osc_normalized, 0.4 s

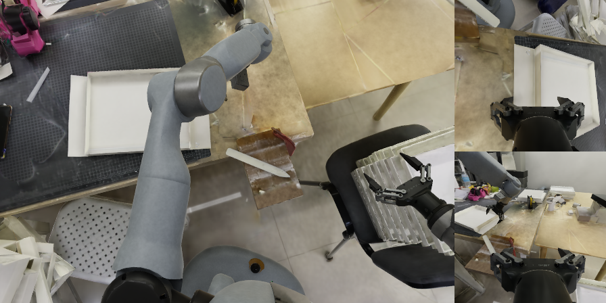R 452 -144 225, 56 66 -50, 77 -64 0, 102. L 491 380 28, -43 41 -80, -34 75 57, 102. Camera 113 122 1114, 25 10 -96, 37 -93 0

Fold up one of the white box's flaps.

[0.000, 0.000, 0.000, 0.000, 0.000, 0.000, -1.00, -0.005, 0.005, 0.049, 0.002, 0.001, 0.002, -1.00]
